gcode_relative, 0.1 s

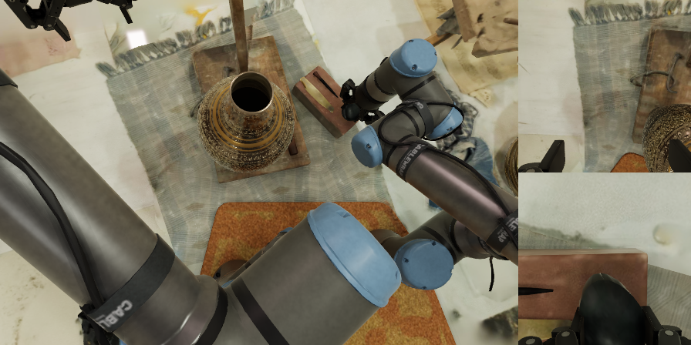R 426 -192 95, 0 0 -100, -85 -52 0, 49. L 512 349 481, -1 0 -100, 18 -98 0, 88. Camera 196 208 932, 12 -12 -99, -19 -98 10

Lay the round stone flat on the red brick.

T1 G91 G1 X0.0 Y0.0 Z0.0 A0.0 B0.0 C0.0 S15.1
